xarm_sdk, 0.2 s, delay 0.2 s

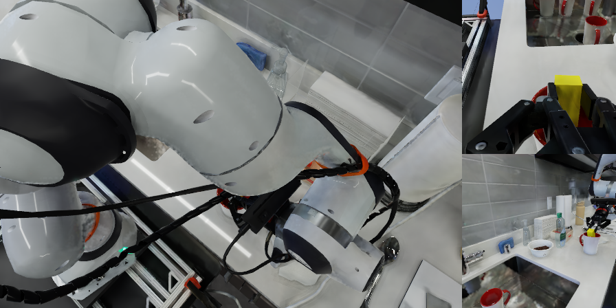R 278 -180 141, 4 87 -49, 100 -4 0, 29. Camera 82 -335 822, 34 29 -90, 66 -75 1
arm.set_servo_cartesian([278.1, -180.0, 141.5, -179.6, -60.7, 87.1])
arm.set_gripper_position(285)

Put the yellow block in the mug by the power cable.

arm.set_servo_cartesian([279.7, -182.3, 123.4, -180.0, -60.2, 87.5])
arm.set_gripper_position(4)
